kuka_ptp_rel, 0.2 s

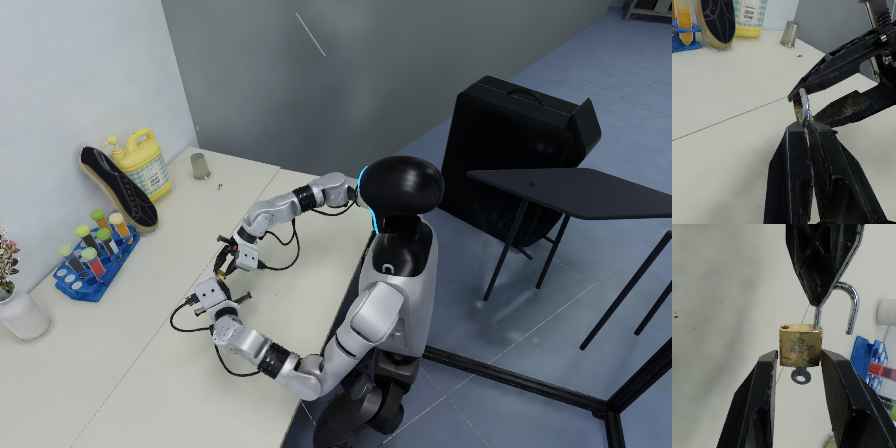R joints -84 -32 71 26 3 5 40, 408 31 121, 44 55 -71, 63 37 68, 23. L joints -34 27 1 6 -34 37 -41, 388 73 129, 62 -77 -15, -72 -63 29, 3. Camera -74 582 938, 23 -68 -70, -95 -32 0

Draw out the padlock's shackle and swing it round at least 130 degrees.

R: PTP_REL {A1 -0.01, A2 0.11, A3 0.00, A4 -0.08, A5 0.00, A6 -0.07, A7 0.03}
R: GRIP(0.0)
L: PTP_REL {A1 -0.13, A2 -0.02, A3 0.08, A4 0.33, A5 0.16, A6 -0.09, A7 -0.37}
L: GRIP(20.4)
